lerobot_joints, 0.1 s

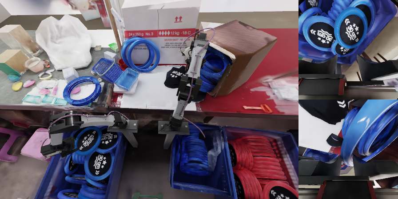R joints -17 96 108 -77 5 -59, 333 -340 261, 38 -21 -90, 57 -72 41, 36. L joints 116 138 83 -23 13 -7, -141 586 -119, 12 27 -95, 84 48 25, 70. Camera -308 -52 866, 53 6 -85, 5 -100 -4
{"right_j1.pos": -17.4, "right_j2.pos": 96.2, "right_j3.pos": 108.3, "right_j4.pos": -76.7, "right_j5.pos": 4.7, "right_j6.pos": -58.9, "right_grip.pos": 41, "left_j1.pos": 115.6, "left_j2.pos": 138.5, "left_j3.pos": 82.9, "left_j4.pos": -23.0, "left_j5.pos": 13.0, "left_j6.pos": -6.8, "left_grip.pos": 81}

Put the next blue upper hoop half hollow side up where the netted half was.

{"right_j1.pos": -9.9, "right_j2.pos": 84.5, "right_j3.pos": 97.6, "right_j4.pos": -75.2, "right_j5.pos": 9.1, "right_j6.pos": -53.8, "right_grip.pos": 0, "left_j1.pos": 112.8, "left_j2.pos": 126.0, "left_j3.pos": 79.9, "left_j4.pos": -31.1, "left_j5.pos": 15.5, "left_j6.pos": -7.7, "left_grip.pos": 80}
